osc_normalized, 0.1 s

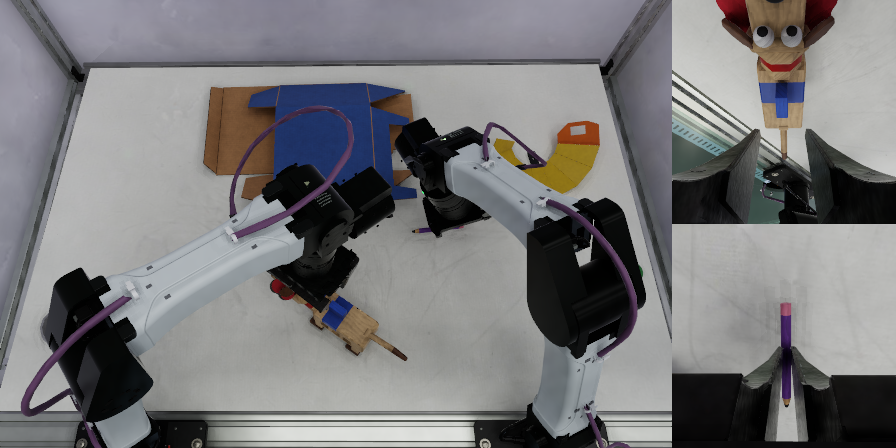R 355 -187 46, 11 -40 -91, -99 -16 -5, 7. L 201 17 153, 7 10 -99, 80 -60 -1, 37. Camera -25 -3 869, 42 1 -91, 0 -100 -1

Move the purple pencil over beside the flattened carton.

[0.001, 0.004, -0.016, 0.003, 0.001, 0.008, 1.00, -0.001, 0.001, -0.014, 0.000, 0.000, 0.000, 0.17]
